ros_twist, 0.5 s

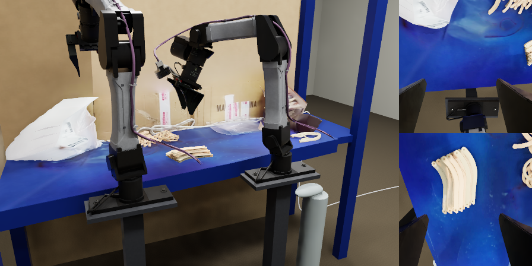R 263 -18 167, 0 44 -90, 100 -6 -3, 87. L 275 270 306, 48 -1 -88, 0 -100 1, 87. Camera -814 358 455, 88 -35 -32, -37 -93 0

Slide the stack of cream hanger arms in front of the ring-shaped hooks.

right_twist: {linear: {x: 0.001, y: 0.002, z: 0.006}, angular: {x: -0.01, y: 0.01, z: 0.01}}
right_gripper: {position: 0.087}
left_twist: {linear: {x: 0.000, y: 0.000, z: 0.000}, angular: {x: 0.00, y: 0.00, z: 0.00}}
left_gripper: {position: 0.087}
